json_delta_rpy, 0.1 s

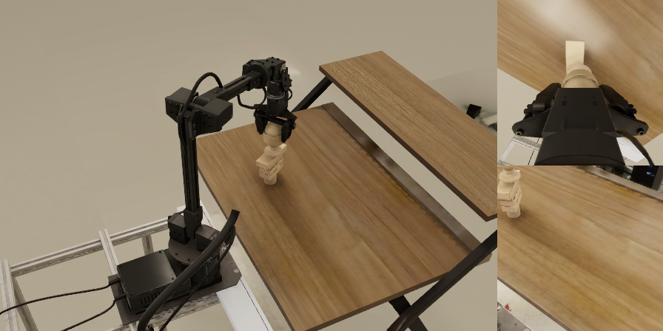R 256 162 155, 0 0 -100, 55 -84 0, 47. Camera -220 -685 869, 34 69 -64, 90 -44 0

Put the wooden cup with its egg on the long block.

{"arm": {"position": {"x": 0.5, "y": 2.9, "z": -0.6}, "rotation": {"roll": 0.0, "pitch": 0.0, "yaw": 0.5}, "grip": 0.72}}
